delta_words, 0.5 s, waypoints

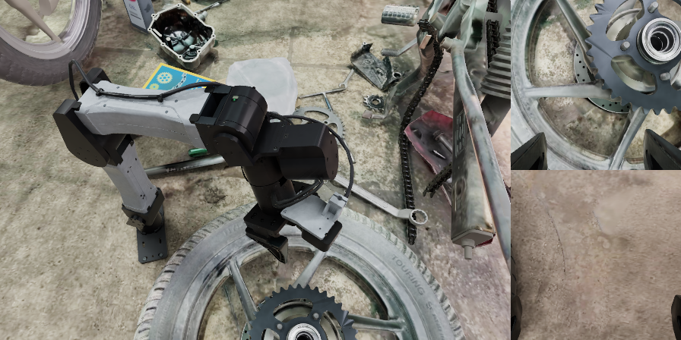R 197 470 -420, 48 87 10, 22 -1 -98, 98. L 58 516 193, 31 88 -37, -61 -11 -79, 65. Camera 779, -1 84 54, 100 1 0

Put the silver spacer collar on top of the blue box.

R right 0 tipaway 0 L left 11 down 68 away 131 tipnear 2 ccw 34 tipleft 11 close 7
